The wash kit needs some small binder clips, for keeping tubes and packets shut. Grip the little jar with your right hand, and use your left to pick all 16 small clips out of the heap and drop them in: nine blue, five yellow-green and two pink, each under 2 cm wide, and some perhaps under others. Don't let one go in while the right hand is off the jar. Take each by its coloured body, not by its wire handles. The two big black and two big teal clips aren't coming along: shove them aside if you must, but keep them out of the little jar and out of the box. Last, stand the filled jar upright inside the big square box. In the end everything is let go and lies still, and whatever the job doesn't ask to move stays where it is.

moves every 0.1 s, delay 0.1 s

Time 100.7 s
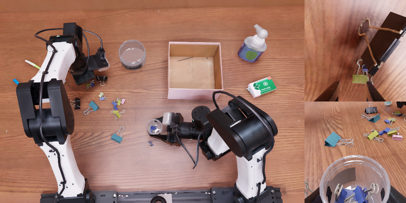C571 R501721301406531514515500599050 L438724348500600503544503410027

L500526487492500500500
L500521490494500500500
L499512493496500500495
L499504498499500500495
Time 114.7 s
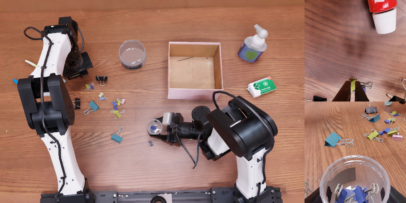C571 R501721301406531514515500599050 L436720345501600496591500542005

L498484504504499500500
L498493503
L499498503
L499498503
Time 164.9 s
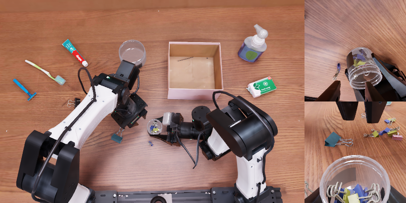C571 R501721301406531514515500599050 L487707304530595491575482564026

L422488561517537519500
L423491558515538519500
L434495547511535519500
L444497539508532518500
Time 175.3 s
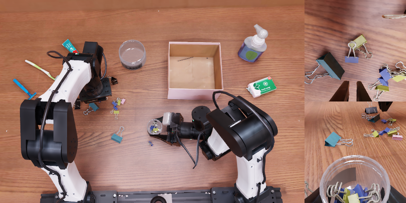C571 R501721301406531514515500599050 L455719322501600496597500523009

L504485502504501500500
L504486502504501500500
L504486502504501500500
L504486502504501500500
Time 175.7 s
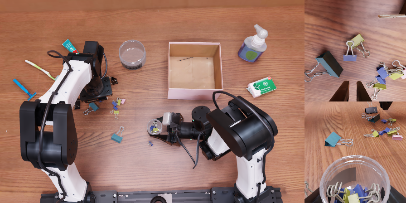C571 R501721301406531514515500599050 L455718322501600497597500523009

L503489501503501500500
L501494501
L500498501
hold
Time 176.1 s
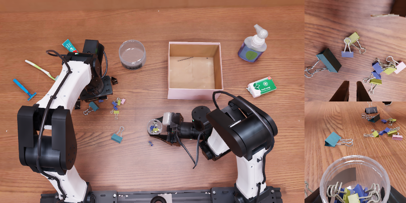C571 R501721301406531514515500599050 L456715322501600499597499522009

hold
hold
L496499505500500500515
L491500508500500500515
L490505510501501500507
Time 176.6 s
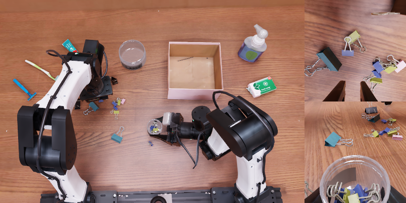C571 R501721301406531514515500599050 L455714323501600500597499522023

L490513509
L491526505
L493536503
L494541495495501500500
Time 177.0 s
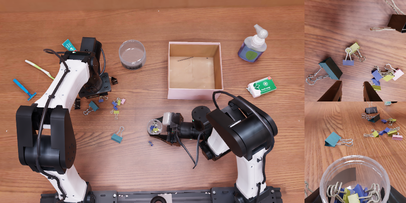C571 R501721301406531514515500599050 L454718326502600504597497522023

L494539491494501501500
L495533492495501500500
L495529494495501500500
L495525493495501500500
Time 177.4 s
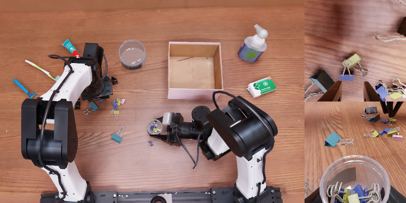C571 R501721301406531514515500599050 L454724326502600503597498522023

L495522493495501500500
L495518493495501500500
L495516494496501500500
L495516494496501500500
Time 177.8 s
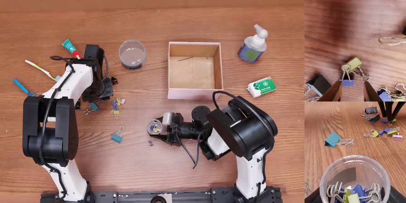C571 R501721301406531514515500599050 L454726326502600503598498522023

L495516494496501500500
L495516493496501500500
L496513494496501500500
L498508496
L498507496
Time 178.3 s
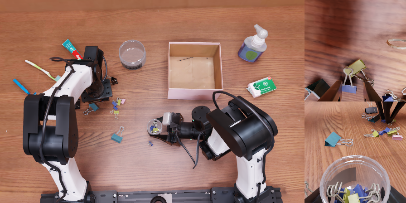C571 R501721301406531514515500599050 L453727325502600501598498521023

L499507496
L499507496
L500507496
L500507496
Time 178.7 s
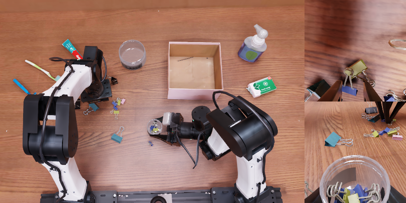C571 R501721301406531514515500599050 L453728325502600501598498521023

L500507496
L500506496
L500501498
L501501498
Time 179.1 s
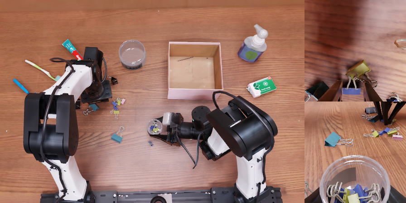C571 R501721301406531514515500599050 L453729324501600500598499521023

L501501499
L500501498
L500502498
L501501498
L501501498
L500501498
L501501498
L500501498
L500501499500499500495
L501501499500499500495
L501501498499500500490
L501501498499500500491
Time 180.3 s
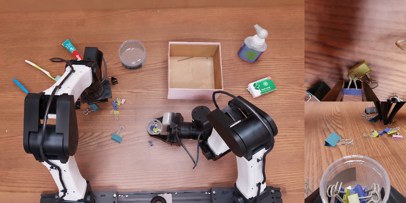C571 R501721301406531514515500599050 L453729325501600500598499521016

L501501498499500500494
L501501498499500500495
L501501498499500500495
L502494505499500500505
L502487511
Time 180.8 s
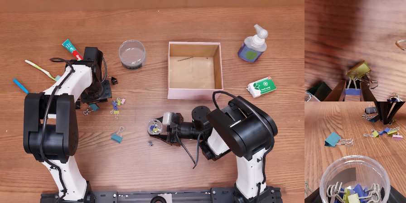C571 R501721301406531514515500599050 L453729325501600499598499521016

L502477512
L503468512503500500500
L506460509506500499500
L509456507508499499500
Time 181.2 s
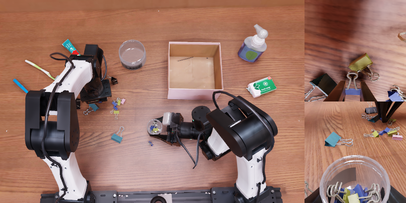C571 R501721301406531514515500599050 L453726323501600492598501521016

L509458505509499499500
L510459506511499499500
L508467507510499499500
L506474506508499500500
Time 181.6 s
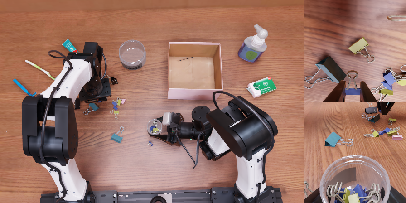C571 R501721301406531514515500599050 L454720322501600494598501521016

L505479505507499500500
L505480505506499500500
L505480505506499499500
L505479506507499499500
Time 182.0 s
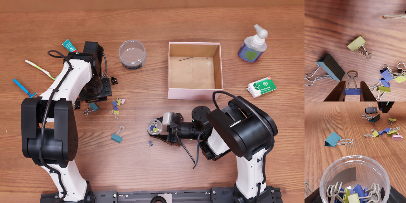C571 R501721301406531514515500599050 L454719322501600495598500521016

L504481506506499499500
L503487504504499500500
L501494503
L501498503
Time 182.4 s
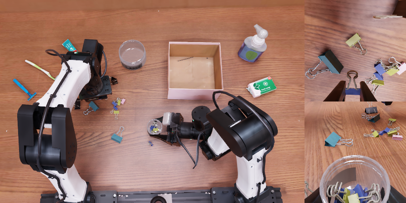C571 R501721301406531514515500599050 L455716322501600499598499522016

L500498503
L500498503
L500498503
L500498503
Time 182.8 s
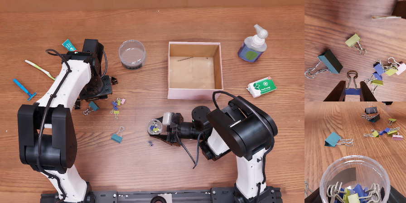C571 R501721301406531514515500599050 L455715323501600499598499522016

hold
hold
hold
hold
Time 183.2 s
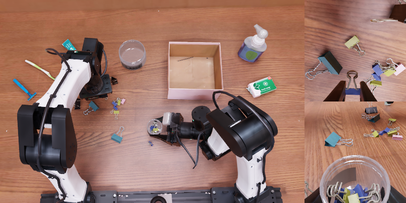C571 R501721301406531514515500599050 L455715323501600500597499522016

L509499494499492497500
L519496489499484493500
L534492480497474490500
L545491470495467487500
L555493462491461485500
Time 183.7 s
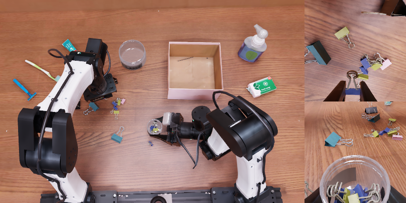C571 R501721301406531514515500599050 L467711318510600501590491543016

L560496457488457484500
L563498456486454483500
L564499456484452483500
L561501460482453484500
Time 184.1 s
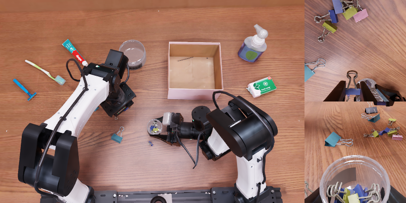C571 R501721301406531514515500599050 L486709307524597499569484571016

L556504462479455485500
L545508469478460487500
L535510474478464489500
L519513483483474493500
